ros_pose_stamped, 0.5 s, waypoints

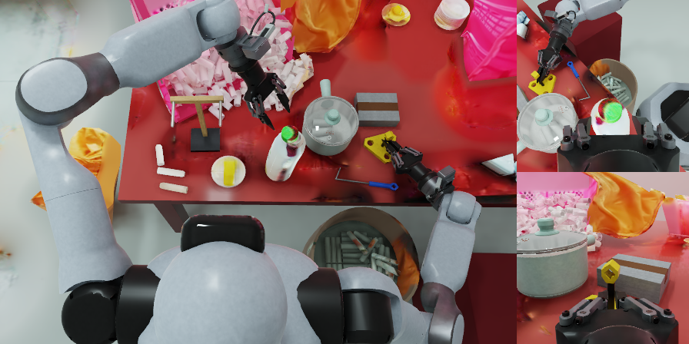R 511 -431 47, 82 50 -27, 52 -85 0, 11. L 454 -96 288, -35 -47 -81, -79 61 -2, 61. Camera -39 -33 1208, 36 -1 -93, 0 -100 1
right_pose: {position: {x: 0.5108, y: -0.4313, z: 0.0466}, orientation: {x: -0.767, y: -0.214, z: -0.581, w: 0.165}}
right_gripper: {position: 0.0106}
left_pose: {position: {x: 0.4538, y: -0.0961, z: 0.2876}, orientation: {x: 0.416, y: -0.855, z: 0.144, w: 0.275}}
left_gripper: {position: 0.0610}

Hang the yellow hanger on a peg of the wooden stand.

right_pose: {position: {x: 0.4910, y: -0.4123, z: 0.1557}, orientation: {x: -0.776, y: -0.212, z: -0.573, w: 0.155}}
right_gripper: {position: 0.0000}
left_pose: {position: {x: 0.4413, y: 0.0173, z: 0.3258}, orientation: {x: 0.457, y: -0.829, z: 0.253, w: 0.198}}
left_gripper: {position: 0.0613}
